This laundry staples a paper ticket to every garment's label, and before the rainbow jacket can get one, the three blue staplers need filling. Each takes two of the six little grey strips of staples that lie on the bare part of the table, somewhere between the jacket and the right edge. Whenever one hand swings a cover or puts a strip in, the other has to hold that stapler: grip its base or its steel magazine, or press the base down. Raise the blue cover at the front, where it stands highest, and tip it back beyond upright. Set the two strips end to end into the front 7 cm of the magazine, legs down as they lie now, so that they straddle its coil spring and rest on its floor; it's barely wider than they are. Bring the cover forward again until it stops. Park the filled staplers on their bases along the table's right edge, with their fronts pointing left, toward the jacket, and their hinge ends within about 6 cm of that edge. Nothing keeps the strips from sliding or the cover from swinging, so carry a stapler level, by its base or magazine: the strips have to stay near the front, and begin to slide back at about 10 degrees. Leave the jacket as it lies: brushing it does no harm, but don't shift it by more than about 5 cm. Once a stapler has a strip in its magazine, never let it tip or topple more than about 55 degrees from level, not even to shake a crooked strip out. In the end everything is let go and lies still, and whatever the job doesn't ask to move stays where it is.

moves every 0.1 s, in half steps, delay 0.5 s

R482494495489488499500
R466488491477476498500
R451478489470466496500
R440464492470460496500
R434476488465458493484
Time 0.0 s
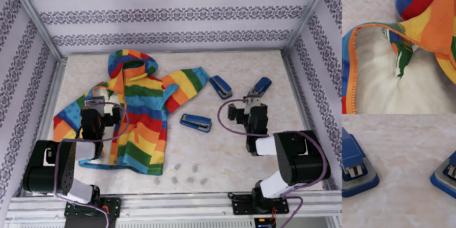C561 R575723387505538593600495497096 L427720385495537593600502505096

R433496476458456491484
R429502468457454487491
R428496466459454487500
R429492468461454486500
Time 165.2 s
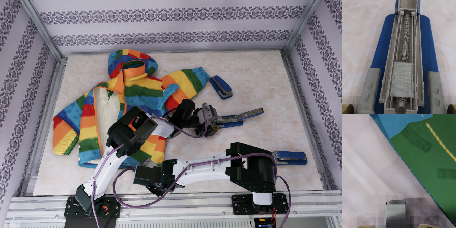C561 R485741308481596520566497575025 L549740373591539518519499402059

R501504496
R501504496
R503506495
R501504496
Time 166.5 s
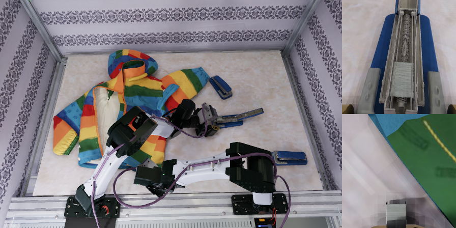C561 R485741309481596520566497575010 L549740373591538518519499402059

R545446498495520497491
R570434505493534498491
R562436505496534501491
R574442512496540499491
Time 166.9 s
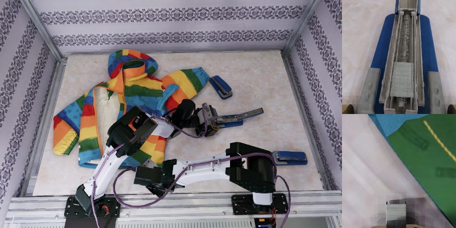C561 R485741309481596520566497575010 L549740373591538518519499402059

R583450520495548497491
R574460520495540495491
R578456526495544497491
R581454529495548497491
R573460521495540497491
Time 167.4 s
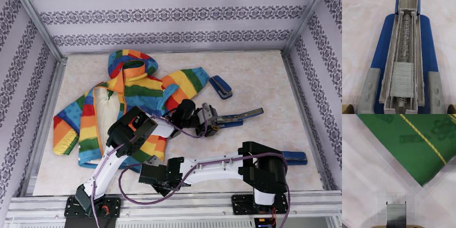C561 R491735308483596520574499567010 L549740373591538518519499402059

R577460524495542497491
R582462526493546498491
R573468521495538497491
R576466526493542498491
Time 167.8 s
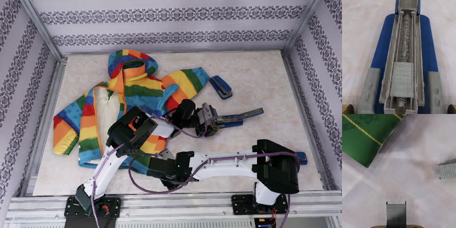C561 R501731313489597520586499551010 L549740373591538518519499402059

R579468528491544498491
R569474518493536498491
R576472524493540498491
R578474526491544498491
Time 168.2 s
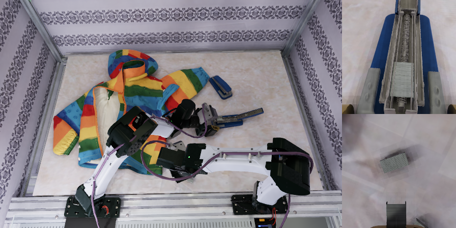C561 R510728319493598520595500532010 L549740373591538518519499402059

R563476515492534500491
R571476521492540500491
R573476523492542500491
R580478531490548501491
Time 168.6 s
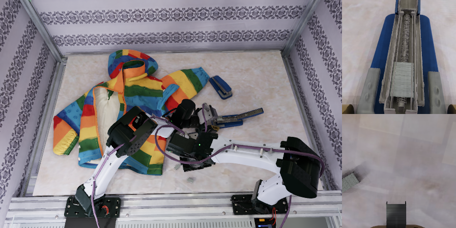C561 R519726324497598519599500515010 L549740373591538518519499402059

R585478536490554501491
R580480533490552501491
R573478531490552503491
R566478533490552503491
